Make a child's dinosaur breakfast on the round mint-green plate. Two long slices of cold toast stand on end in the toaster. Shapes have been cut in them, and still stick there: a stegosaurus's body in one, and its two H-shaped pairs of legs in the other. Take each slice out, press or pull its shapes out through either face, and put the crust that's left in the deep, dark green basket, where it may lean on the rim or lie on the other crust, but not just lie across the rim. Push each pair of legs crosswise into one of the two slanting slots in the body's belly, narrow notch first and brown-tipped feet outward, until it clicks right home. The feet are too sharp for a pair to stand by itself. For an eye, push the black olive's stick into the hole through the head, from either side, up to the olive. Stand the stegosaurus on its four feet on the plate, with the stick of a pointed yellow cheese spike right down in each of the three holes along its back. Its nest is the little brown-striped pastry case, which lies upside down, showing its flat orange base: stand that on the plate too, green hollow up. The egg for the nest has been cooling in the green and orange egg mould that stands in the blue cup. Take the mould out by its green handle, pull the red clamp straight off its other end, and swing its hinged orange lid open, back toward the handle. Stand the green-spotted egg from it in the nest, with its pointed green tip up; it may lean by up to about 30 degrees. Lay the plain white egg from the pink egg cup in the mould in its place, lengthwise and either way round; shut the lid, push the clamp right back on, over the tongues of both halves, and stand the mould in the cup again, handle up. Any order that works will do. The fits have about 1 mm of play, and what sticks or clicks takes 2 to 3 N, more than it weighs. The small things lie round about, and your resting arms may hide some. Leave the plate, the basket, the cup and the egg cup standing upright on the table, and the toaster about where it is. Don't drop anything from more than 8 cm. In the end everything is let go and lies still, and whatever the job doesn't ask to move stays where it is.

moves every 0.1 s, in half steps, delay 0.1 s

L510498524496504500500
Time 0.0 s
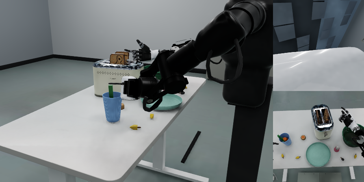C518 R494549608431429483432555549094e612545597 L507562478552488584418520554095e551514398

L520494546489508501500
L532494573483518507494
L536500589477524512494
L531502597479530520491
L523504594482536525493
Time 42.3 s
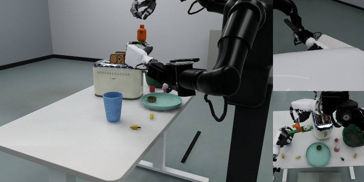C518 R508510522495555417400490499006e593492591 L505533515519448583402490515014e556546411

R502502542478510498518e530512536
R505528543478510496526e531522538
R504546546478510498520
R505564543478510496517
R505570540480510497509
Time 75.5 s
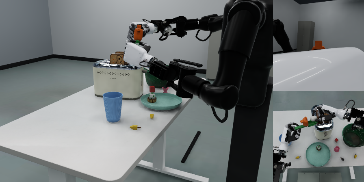C518 R505525549502482402400490500026e599519599 L502533526511451586402482502014e564561427

R499494498
R499496498
R500496500
R500496500
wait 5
R500500500504500500490
R499502498510500502490
R501506497513500502490
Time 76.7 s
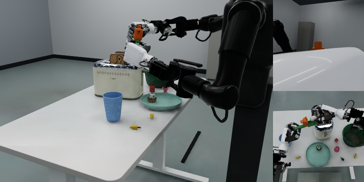C518 R504525549502482402401489500026e598520599 L502533526511451586402482502014e564561427

R501512497512500501490
R498514496509500500490
R498514496507500501490
R500512496
R499512494
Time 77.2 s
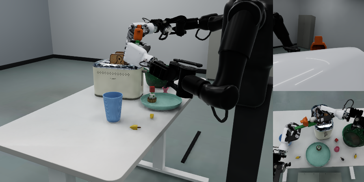C518 R504527548502489401401488499026e598519599 L502533526511451586402482502014e564561427

R499516494e500520496
R499518494e500520496
R498516496
R497516495
R499514494
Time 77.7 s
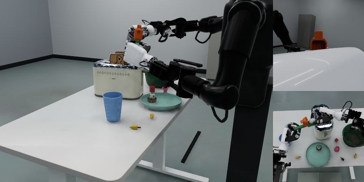C518 R504530547502490401401488499026e598521598 L502533526511451586402482502014e564561427

R500512496
R501510497
R499510498
R499508498
R499506498
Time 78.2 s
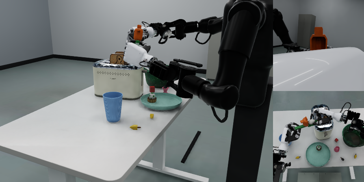C518 R504532546502490401401488499026e597522597 L502533526511451586402482502014e564561427

R500504500e502510499
Re503510501
hold
hold
hold
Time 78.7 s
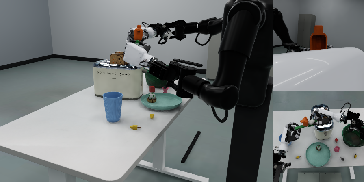C518 R504533546502490401401488499026e597524597 L502533526511451586402482502014e564561427

hold
hold
hold
hold
hold
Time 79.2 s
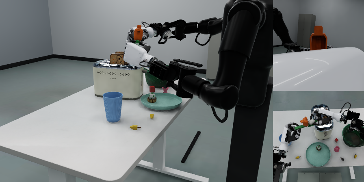C518 R503533546502490401401488499026e597524597 L502533526511451586402482502014e564561427

R502500499500500500526
R502500499500500500526
R500500500500500500518
R498500501500502500506
hold
hold
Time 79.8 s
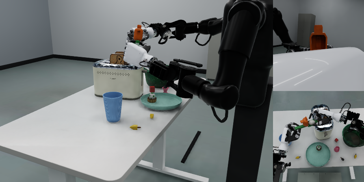C518 R504533545502490400401489499042e598524597 L502533526511451586402482502014e564561427

hold
R503478510
R506458520
R505448518506500499500
R504452512512502498500
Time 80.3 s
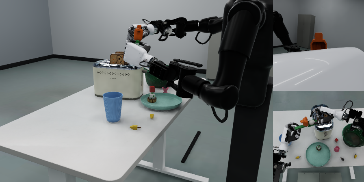C518 R504529547502490401401489500043e599522598 L502533526511451586402482502014e564561427

R507440496527504495494
R508430485538504491494
R509420470544504490481
R508424464546506489482
R506448460544508493479
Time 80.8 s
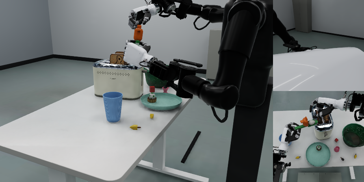C518 R505514545497519402400499503028e600505600 L502533526511451586402482502014e564561427

R503472458539512497487
R502500456538516498487
R502514456538518503493
R504518464529514503500
R505514470519508501500
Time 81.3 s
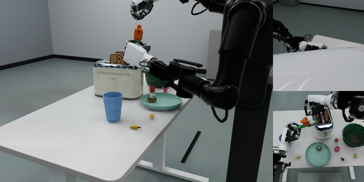C518 R505511537484551415402498517000e597492596 L502533526511451586402482502014e564561427

R501510486509504500500e501472488
R502504492e503478494
hold
hold
hold
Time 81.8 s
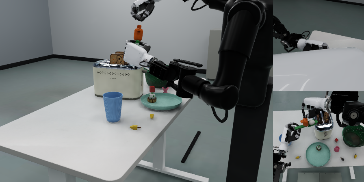C518 R505513534482556419402497520000e597488594 L502533526511451586402482502014e564561427

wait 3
R498514496
R497530495501502502500
R496538493
R499536494e501490497
R501520502e507480496
R500502513
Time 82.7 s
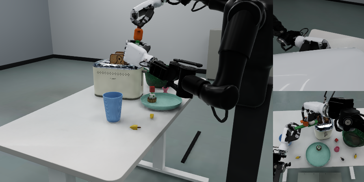C518 R505520533481556419402496521000e597489594 L502533526511451586402482502014e564561427

R499496528
R499502537
R500508543
R500512543e517492511
R499516541e515494510
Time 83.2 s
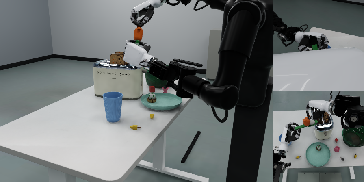C518 R505520540481556419402495520000e600488596 L502533526511451586402482502014e564561427

R496516539
R495522534
R497530533
R497534529
R498538526
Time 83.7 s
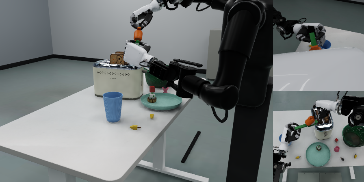C518 R504525549481556419402495520000e602489599 L502533526511451586402482502014e564561427

R497538520
R496534514
R498526508
R497522504
R498520501
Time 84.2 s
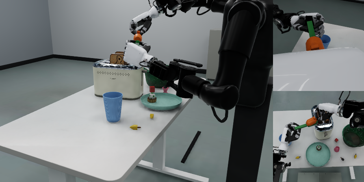C518 R503532553480556419402495521000e603493600 L502533526511451586402482502014e564561427

R498520501
R499518498
R499518498
R499514498
R499512498
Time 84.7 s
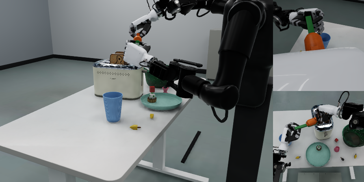C518 R503536553480556419402495521000e602494600 L502533526511451586402482502014e564561427

R499508498
R499506498
R501504497
R501504497
R502504499
R500504500
hold
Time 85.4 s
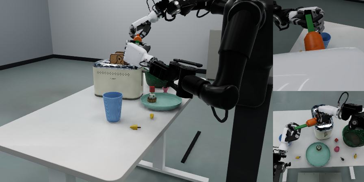C518 R502537553480556419402495521000e602495600 L502533526511451586402482502014e564561427

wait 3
R502482512
R505462527
R504462537509504500500
R502476538516506501500
R508502550529506496514
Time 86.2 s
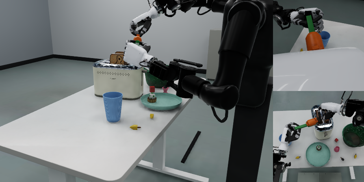C518 R503533558480559422402496521000e604492601 L502533526511451586402482502014e564561427

R514520565541508492506
R531534567544502490507
R545540564544496490507
R564556561544490493513
R578566554545484494512
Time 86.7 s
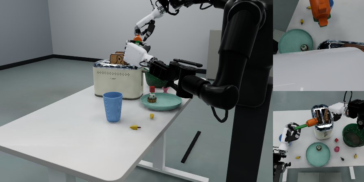C518 R511542574485585449402495520007e608487601 L502533526511451586402482502014e564561427

R590580543541478496516
R593586534538472500512
R589598527534470500517
R581604520530470500513
R554602512522474499516
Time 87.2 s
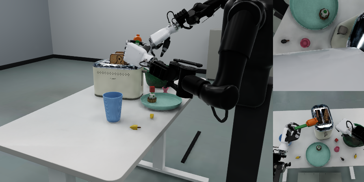C518 R532563584493598482401491493029e619490608 L502533526511451586402482502014e564561427

R530596509517480498512
R497590506514484497512
R474588507512486496508
R452582507505488493506e441554484
R441578509502492490500
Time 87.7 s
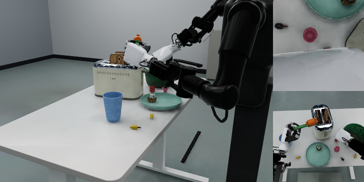C518 R533587587497600495403495475045e614499608 L502533526511451586402482502014e564561427

R449554507499496494500
R464538505499496494500
R480516504
R493504499
hold
